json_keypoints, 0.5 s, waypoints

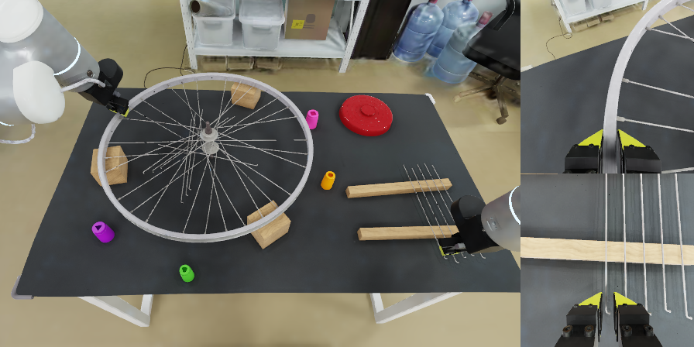R 394 -462 43, 11 0 -99, 8 -100 1, 12. L 797 388 84, 32 -13 -94, -39 -92 0, 14. Camera 150 15 722, 56 -4 -83, -1 -100 4
{"right": {"points": [381.1, -462.6, 162.1, 393.0, -446.4, 42.7, 395.7, -478.0, 42.9]}, "left": {"points": [758.8, 403.7, 196.4, 790.3, 372.0, 83.7, 803.5, 403.4, 83.7]}}

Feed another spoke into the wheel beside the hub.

{"right": {"points": [383.0, -462.3, 151.2, 395.0, -446.9, 31.9, 397.3, -475.7, 32.0]}, "left": {"points": [758.7, 403.7, 196.4, 792.9, 378.4, 83.8, 800.6, 396.9, 83.7]}}
